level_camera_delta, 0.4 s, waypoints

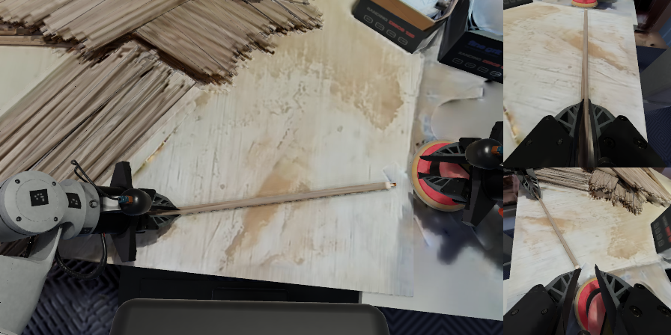R 261 722 159, -57 78 26, 40 -1 91, 29. L -126 804 103, 64 76 8, 13 0 -99, 11. Camera 815, 0 98 21, 100 0 0

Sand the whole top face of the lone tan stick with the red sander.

R530476493499530500553 L500500501500500500489
